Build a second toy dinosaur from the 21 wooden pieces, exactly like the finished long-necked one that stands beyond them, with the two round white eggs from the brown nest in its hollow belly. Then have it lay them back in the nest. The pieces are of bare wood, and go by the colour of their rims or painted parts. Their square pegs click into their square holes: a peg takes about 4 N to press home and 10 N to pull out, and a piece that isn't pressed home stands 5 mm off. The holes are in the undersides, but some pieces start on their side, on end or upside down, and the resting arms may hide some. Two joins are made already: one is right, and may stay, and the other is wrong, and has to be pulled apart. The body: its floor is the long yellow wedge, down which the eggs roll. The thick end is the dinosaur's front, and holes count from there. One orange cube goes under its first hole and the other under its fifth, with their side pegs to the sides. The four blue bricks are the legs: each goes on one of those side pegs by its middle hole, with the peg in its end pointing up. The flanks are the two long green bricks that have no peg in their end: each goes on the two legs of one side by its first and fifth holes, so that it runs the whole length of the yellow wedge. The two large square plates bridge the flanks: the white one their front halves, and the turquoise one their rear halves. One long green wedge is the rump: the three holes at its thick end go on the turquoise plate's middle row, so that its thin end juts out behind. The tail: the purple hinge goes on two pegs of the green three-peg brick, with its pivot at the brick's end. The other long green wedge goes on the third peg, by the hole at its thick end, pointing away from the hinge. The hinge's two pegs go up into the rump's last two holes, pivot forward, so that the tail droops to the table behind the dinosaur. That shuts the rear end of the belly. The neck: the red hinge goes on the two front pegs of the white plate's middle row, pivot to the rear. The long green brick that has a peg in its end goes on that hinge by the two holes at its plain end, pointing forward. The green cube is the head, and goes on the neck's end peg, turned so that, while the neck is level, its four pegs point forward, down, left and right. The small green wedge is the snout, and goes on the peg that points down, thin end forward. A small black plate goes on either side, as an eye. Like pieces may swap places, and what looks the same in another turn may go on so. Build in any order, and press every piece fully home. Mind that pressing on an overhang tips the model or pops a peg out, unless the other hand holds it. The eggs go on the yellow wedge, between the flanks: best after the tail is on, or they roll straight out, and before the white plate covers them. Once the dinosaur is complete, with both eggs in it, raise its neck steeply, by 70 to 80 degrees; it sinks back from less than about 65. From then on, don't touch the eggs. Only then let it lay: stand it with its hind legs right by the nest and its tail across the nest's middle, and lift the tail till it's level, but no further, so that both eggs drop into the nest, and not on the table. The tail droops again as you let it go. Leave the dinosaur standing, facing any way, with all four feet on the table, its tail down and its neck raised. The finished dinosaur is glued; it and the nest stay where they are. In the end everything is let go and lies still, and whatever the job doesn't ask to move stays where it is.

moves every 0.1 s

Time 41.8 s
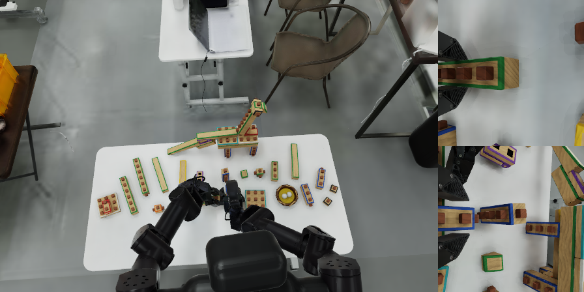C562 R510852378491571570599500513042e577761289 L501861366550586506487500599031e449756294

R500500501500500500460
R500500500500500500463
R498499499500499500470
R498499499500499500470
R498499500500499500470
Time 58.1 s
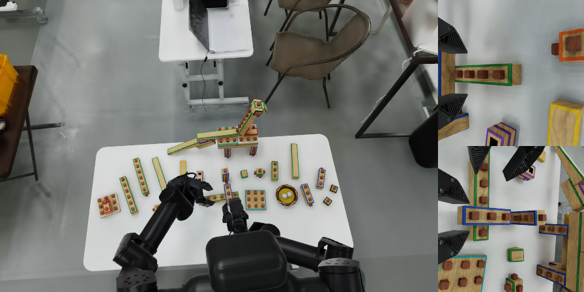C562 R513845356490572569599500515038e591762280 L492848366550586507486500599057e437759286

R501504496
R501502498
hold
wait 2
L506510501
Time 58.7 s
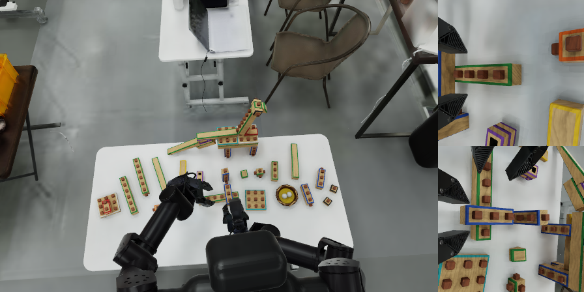C562 R513846356490572568599499515038e591762280 L492848366550586508485500599057e437759287

L510519502
L513520500
L511516500499501500500
L508511501
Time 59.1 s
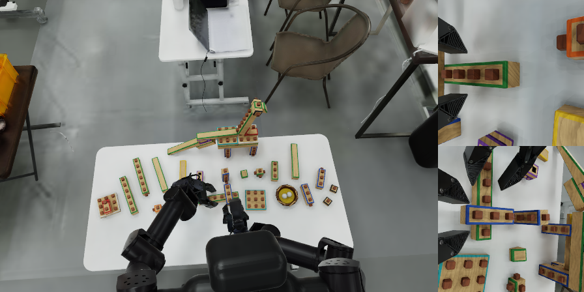C562 R513846355490572568599499515038e591762280 L496855367550586507486501599057e443758290

L506509502
L506508501
L506507500
L505506500
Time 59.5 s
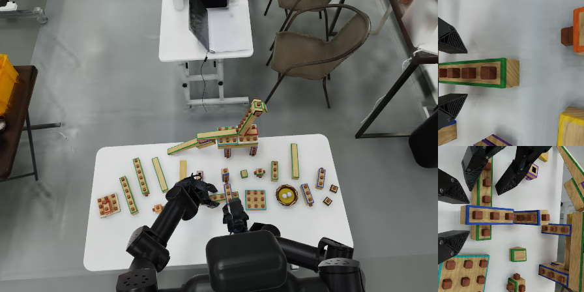C562 R513846355490572568599499515038e591762280 L497858367550586506486501599057e446757292

L505506500
L505507500
L505505500
L503502500500500500460
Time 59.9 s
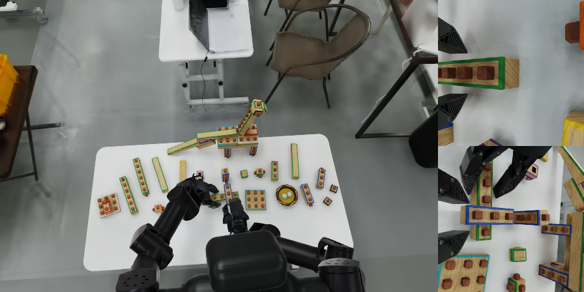C562 R513846355490572568599499515038e591762280 L499861367550586506486501599057e449756294

L502501500500500500460
L501501500500500500460
L501500500500500500470
L501500500500500500470
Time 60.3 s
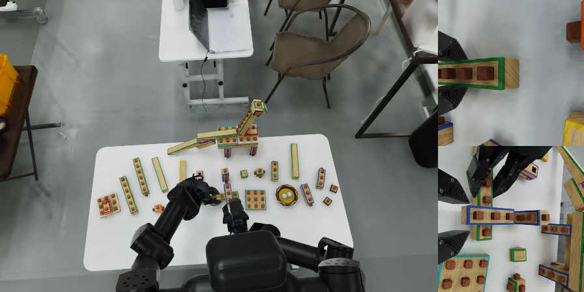C562 R513846355490572568599499515038e591762280 L499861367550586506486501599031e449756294

L501500500500500500470
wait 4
R500490493
R500480486501501501500
R498487495
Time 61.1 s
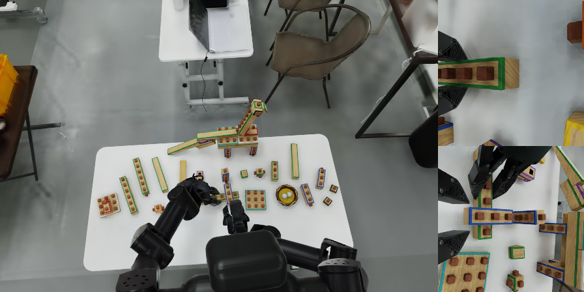C562 R513842353490572569599499514038e593761279 L499861367550586506486501599031e449756294

R497499505
R498502511
R497500512
R497500511
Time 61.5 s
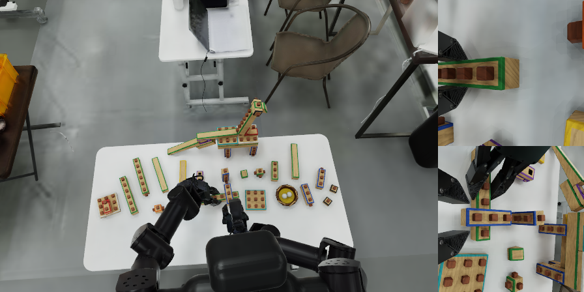C562 R512843355490572569599500515038e592761280 L499861367550586506486501599031e449756294

R497500510
R497500511
R498500510502500500500
R498499507
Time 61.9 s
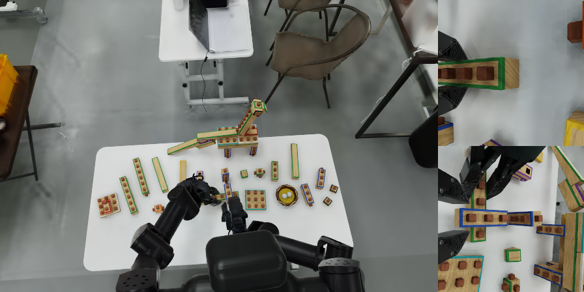C562 R512843357490571569599499514038e590762281 L499861367550586506486501599031e449756294

R498499504
R498498502
R499498502
R499498503
R499498503
R499498502
R499498502
R499498502
R499498502
R499498502
R499499502
R499499502
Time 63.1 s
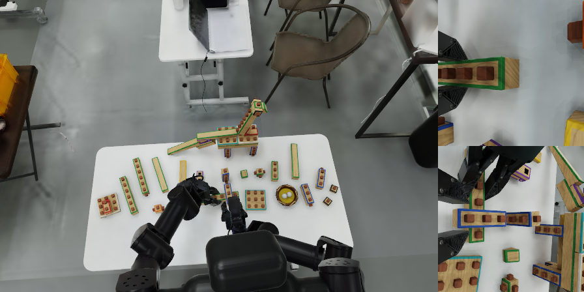C562 R512843358490571570599499514038e590762281 L499861367550586506486501599031e449756294

hold
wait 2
R499507507
R499513513499501500500
R500513515
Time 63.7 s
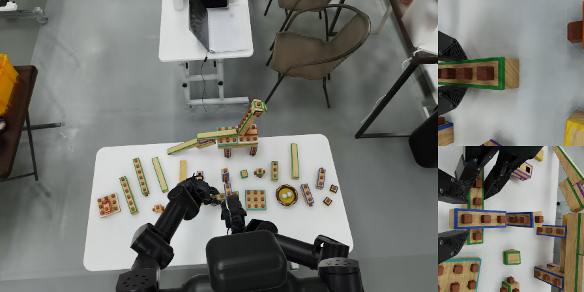C562 R511846360490571569599499515038e588762282 L499861367550586506486501599031e449756294

R499509514
R500507510
R500505508
R500505507
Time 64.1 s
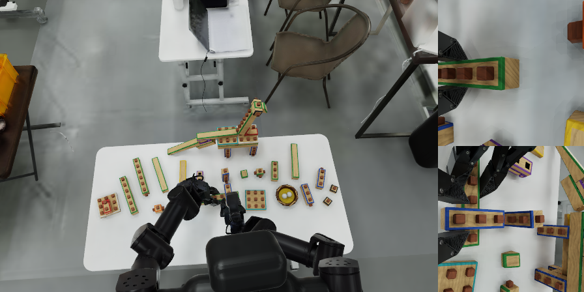C562 R510850364490572569599500514038e584762283 L499861367550586506486501599031e449756294

R500504507
R500504507
R500504507
R500504506
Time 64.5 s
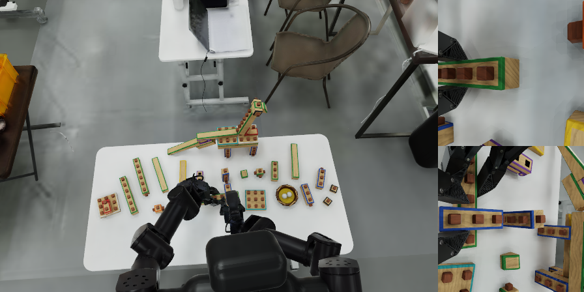C562 R510852366490572569599500514038e582763284 L499861367550586506486501599031e449756294

R500502504500500501462
R500500503500500501462
R498499501500500501470
R498499501500500500470
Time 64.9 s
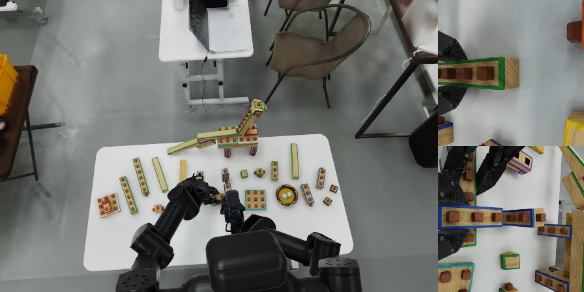C562 R511852367490572569599500514031e581763284 L499861367550586506486501599031e449756294

R498499501500500500470
R498499501
R499499501
R499499501
R499499501
R499499501
R499499501
R499499501
R499499501
R498498501501500502490 L498504495499500501490
R498498501502500503490 L496507492
R498498501 L495508491
R498496502502500503490 L495509490498500501490
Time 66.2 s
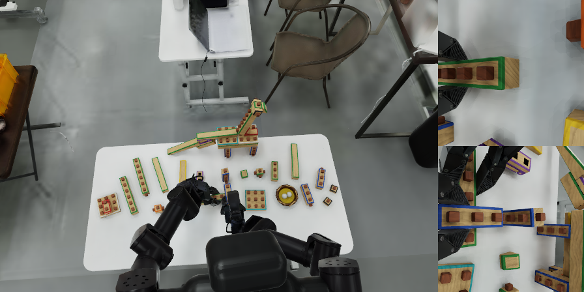C562 R511852367489570570599502514031e582763284 L499861367550586507486500599031e449756294

R497494503503500504490 L494510489497499502490
R496492504502500503490 L494510489497499502490
R496489505 L494510489497500502490
R495489506 L494509490497500502490
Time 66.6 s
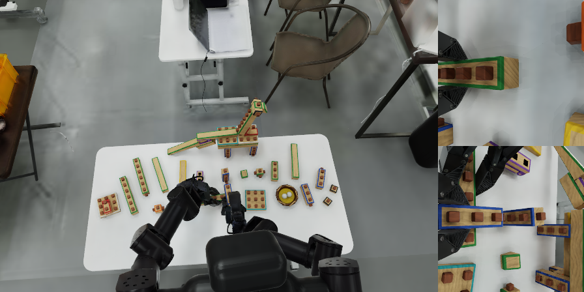C562 R511852366488570570599503514031e583763283 L499861367550586506486501599031e449756294

R495488508503499502490 L494509492
R494487509503498502490 L493509492
R494486509503500502490 L493509492
R493485509503503502490 L492509492
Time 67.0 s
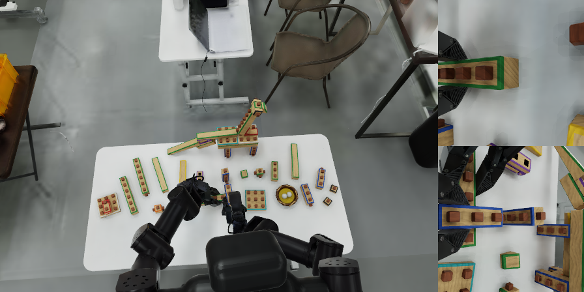C562 R511852366488570570599502514031e583763283 L500861367551586506486502599031e450756294

R492485509503502503490 L492509492
R492486509503500503490 L491509492
R492486509503499503490 L491509493
R492486509503500503490 L491509492
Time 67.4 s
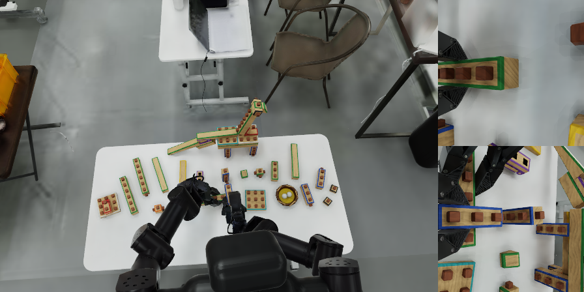C562 R511851366489570570599502514031e583763283 L500861367551586506486502599031e450756294

R492486509503500503490 L491509492
R492486509503500503490 L491509493
R492487509503500503490 L491509493
R492487509503500503490 L491510493
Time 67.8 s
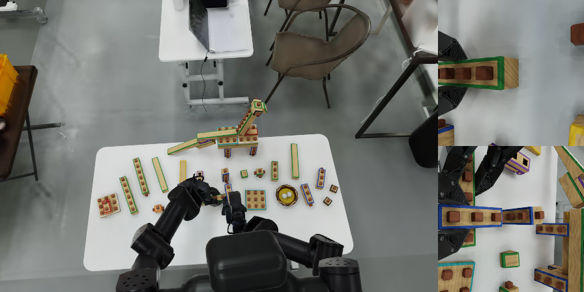C562 R511851366489570570599502514031e583763283 L500861367551586506486502599031e450756294

R492487509503500503490 L491510493
R492487509503500503490 L491509493
R492487509504501502490 L491509493
R493488508504502500490 L491509492
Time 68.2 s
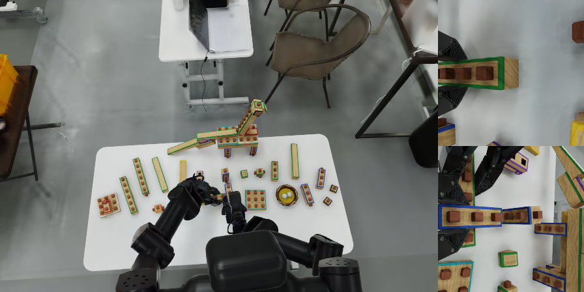C562 R511851367489569572599502513032e583763283 L500860367551586506486501599031e450756295

R494491506504503499490 L490510491498499502490
R495494505504503499490 L491511490498499502490
R497495504502504498490 L492511489498499502490
R497495504500504498490 L493511489498499502490
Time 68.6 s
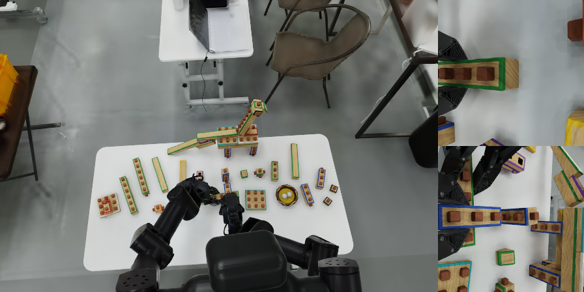C562 R510850367494567574600498510032e580764282 L499861367550586507486501599032e449756294

R498495505503502500490 L493511489497499502490
R498496505506500502490 L494510490497499502490
R499496504504500502490 L494510489497499502490
R499496504499500501490 L494510489497499502490
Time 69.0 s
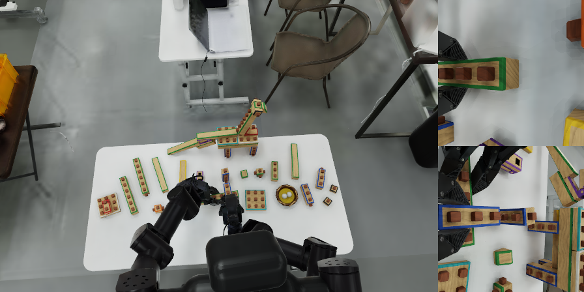C562 R510850367494565576600499510032e579764282 L499861367550586507486501599032e449756294

R499496504 L494510489498499502490
R499496504 L494510489
R499496504 L494510489
R499496504 L495510489497500502490
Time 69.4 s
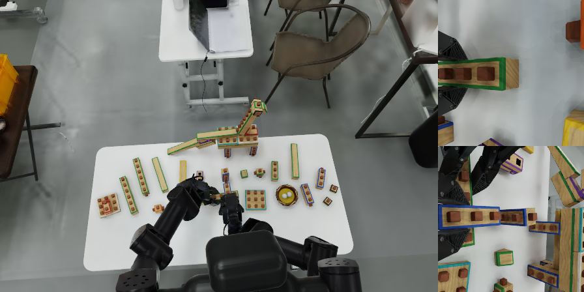C562 R510850367493566575600499510032e579764282 L499861367550586507486500599032e449756294

R500496504 L495510489497500502490
R500496504 L495510490497500502490
R499496504 L494510490
R499496504 L494510490
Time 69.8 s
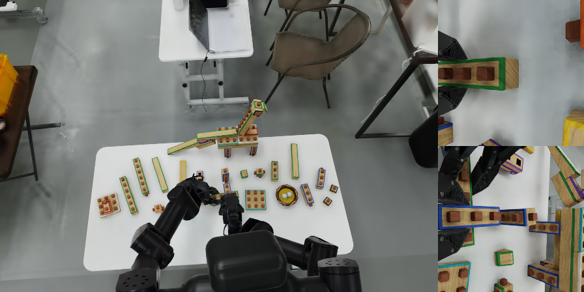C562 R510850367493566575599499510032e580764282 L499861367550586506486501599032e449756295

R501497504502500499490 L494509490
R501497504503498498490 L494509490
R502497504504497498490 L495509490
R503498504503496498490 L495509490
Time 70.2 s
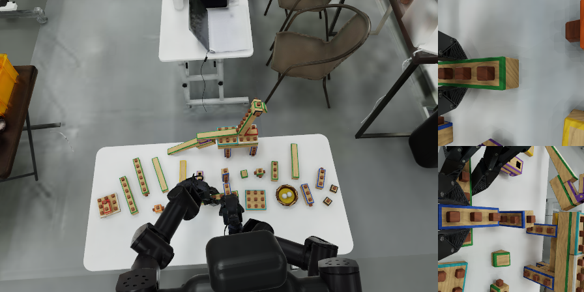C562 R510849367492564577599497513031e580764282 L499861367550587506486501599031e449756295

R503499503503497496490 L495509490
R503499503504497494490 L495509490
R503499503502499499490 L494509490
R503500502499501505490 L494509490
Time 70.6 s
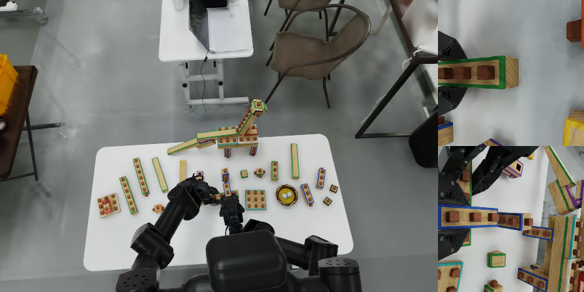C562 R510849368491562578598494516031e580763283 L499861367550586507486501599032e449756295

R503500502499501503490 L494509489
R503500502500501498490 L494509489
R503499502 L495509490
R503499502 L495509490
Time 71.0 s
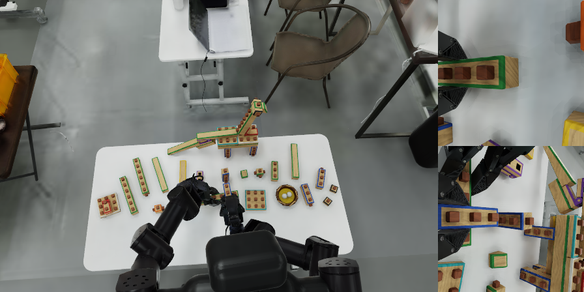C562 R510849367490562577599496516031e581763282 L499861367550586506486501599032e449756294

R503499503 L494509490
R503499503 L494509491
R503499503 L494509491
R503499503 L494509491
R503499503 L494509491
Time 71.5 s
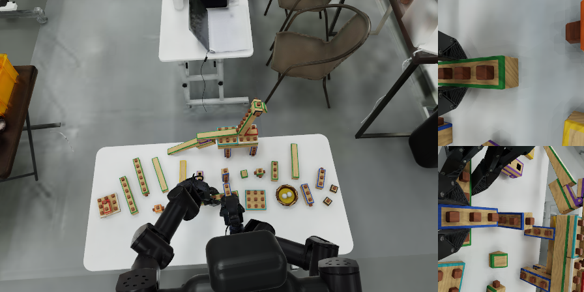C562 R510849367491563577599495516031e581764282 L499861367550586506486501599032e449756295

R502499503 L494509491
R501498503 L494509491
R500497503501502500490 L494509491
R499496503 L494508491
R498496503501502501490 L494509490
R498496503499503501490 L494509490
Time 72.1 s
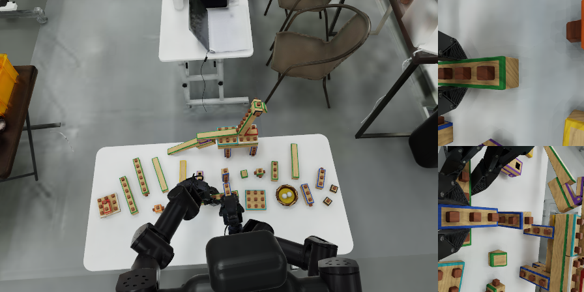C562 R510849368492563578599495514031e580764282 L499861367550586506486501599032e449756295

R498497503497503500490 L494509490
R499497503501501501490 L494509490
R499498503506500502490 L494509490
R499498502504500501490 L495509489
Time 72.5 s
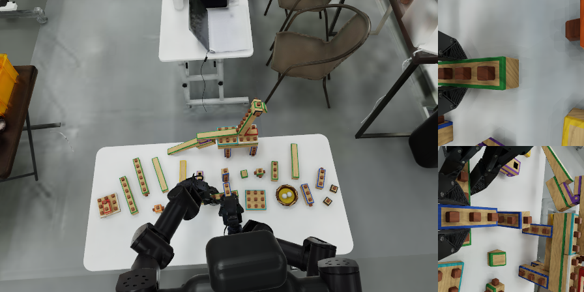C562 R510848368493561579599495513031e579764282 L499861368550587507486500599031e449756295

R499498501498501500490 L495509488
R500498502 L495509489
R500498503 L495509489
R500498502 L495509489
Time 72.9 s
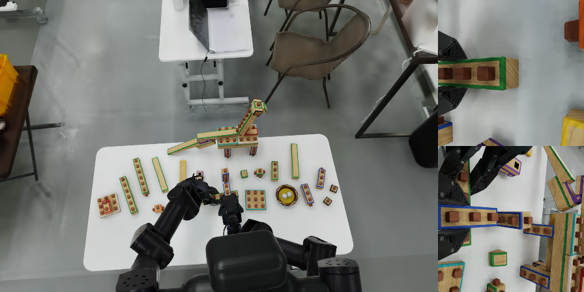C562 R509848368493562578599495513031e579764282 L498861367550587506486501599032e449756294

R500498502 L496509489
R500498502 L496509490
R500498503 L496509490
R500498503 L495509490
R500498502 L495509490
R500498502502499502490 L496509489
R500498502503498503490 L496509490
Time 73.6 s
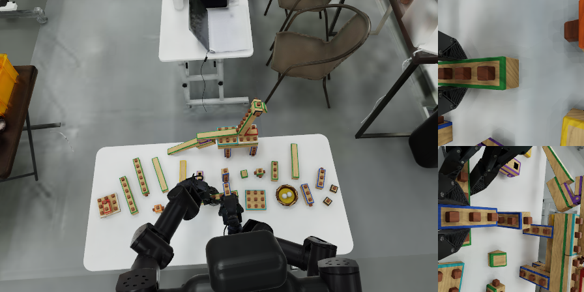C562 R509848368492562578599496514031e579764282 L498861368549587507486501599031e449756295

R501498501503497503490 L496509489
R501498501503497502490 L496509489
R500498501503497501490 L495509489
R500499500503496499490 L495509489
